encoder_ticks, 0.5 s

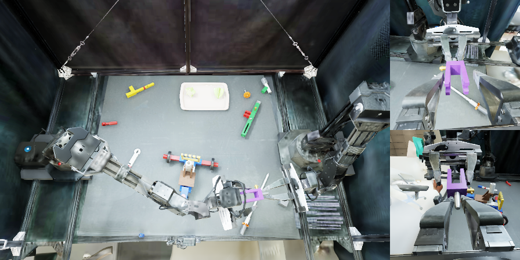R joints 85 -5 73 -104 88 159, -186 -241 194, -17 98 5, 98 17 0, 10. L joints -27 37 -21 81 36 -92, -199 -191 210, 17 -94 -31, -98 -18 0, 49. Camera -319 -5 974, 41 -2 -91, -2 -100 2
3013,1992,2873,859,3051,3852,10,1740,2469,1809,2964,2453,997,49

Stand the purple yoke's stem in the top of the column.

3013,1992,2873,859,3051,3852,0,1744,2471,1807,2962,2450,999,49
